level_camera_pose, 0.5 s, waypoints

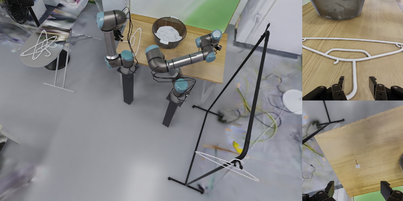R 644 1402 1274, 23 89 40, -85 -1 52, 87. L -177 1757 1653, 71 71 -3, -4 -1 -100, 51. Camera 1805, 7 89 46, 100 -8 0
R661850569523589540415499552087 L456939663571571497496499400051

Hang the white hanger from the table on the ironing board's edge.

L459946664571571497496499400052
